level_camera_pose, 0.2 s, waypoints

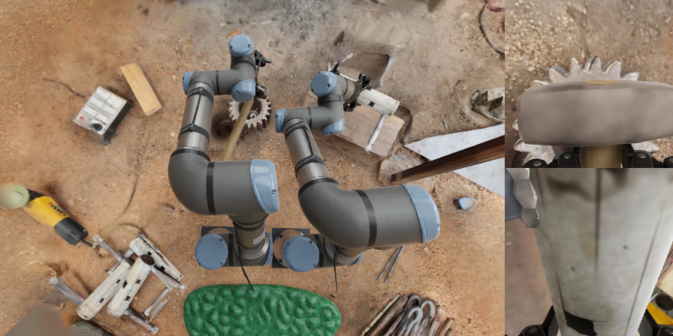R 428 899 488, 72 66 23, 38 -64 66, 70. L -15 973 525, 9 100 -3, 92 -10 -37, 37. Camera 1133, -1 98 22, 100 1 0
R607725372572566523538436566070 L496743381509600497592490463037

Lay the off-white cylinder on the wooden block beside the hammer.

R607725372572566523538436566030 L496743381510600498592490463000
